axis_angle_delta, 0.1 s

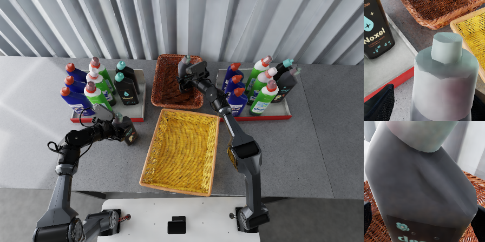R 621 -50 148, 78 50 -38, 54 -84 0, 99. L 355 229 171, 62 -41 -67, -57 -82 -3, 67. Camera -4 -8 926, 44 -1 -90, -2 -100 1

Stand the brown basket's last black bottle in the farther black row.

right position: 1.0 0.3 -0.9; rotation: 0.22 -0.71 -0.67 1.5; gripper: 9.5
left position: 0.1 -0.6 0.6; rotation: -0.97 -0.22 -0.01 2.1; gripper: 6.7
